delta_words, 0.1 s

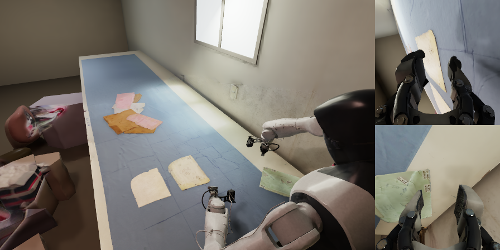R 545 939 1063, 10 97 24, 40 -26 88, 50. L 156 1028 798, 3 47 88, -2 88 -47, 33. Camera 1077, 0 55 83, 100 0 0

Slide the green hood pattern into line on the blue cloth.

R right 9 down 13 away 1 ccw 1 close 6 L right 14 up 7 near 25 tipaway 1 cw 3 open 1
